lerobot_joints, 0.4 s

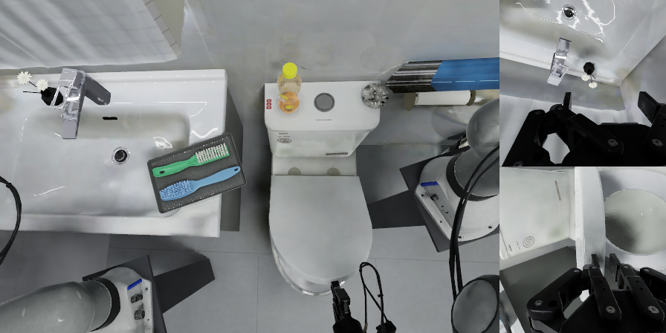R joints 135 53 -4 -110 -28 118 82, -182 -104 300, 73 -13 -67, -63 22 -74, 20. L joints 2 -64 8 -160 5 126 7, 352 531 821, 50 1 -86, 0 100 1, 87. Camera 10 -13 1290, 24 3 -97, -31 -94 -11
{"right_j1.pos": 135.4, "right_j2.pos": 53.1, "right_j3.pos": -4.0, "right_j4.pos": -109.5, "right_j5.pos": -27.8, "right_j6.pos": 118.2, "right_j7.pos": 82.3, "right_grip.pos": 23, "left_j1.pos": 2.5, "left_j2.pos": -64.0, "left_j3.pos": 7.7, "left_j4.pos": -160.2, "left_j5.pos": 4.6, "left_j6.pos": 126.2, "left_j7.pos": 7.1, "left_grip.pos": 100}

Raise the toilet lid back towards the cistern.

{"right_j1.pos": 135.3, "right_j2.pos": 47.7, "right_j3.pos": -5.8, "right_j4.pos": -115.2, "right_j5.pos": -27.9, "right_j6.pos": 111.2, "right_j7.pos": 81.4, "right_grip.pos": 24, "left_j1.pos": 2.5, "left_j2.pos": -64.0, "left_j3.pos": 7.7, "left_j4.pos": -160.2, "left_j5.pos": 4.6, "left_j6.pos": 126.2, "left_j7.pos": 7.1, "left_grip.pos": 100}
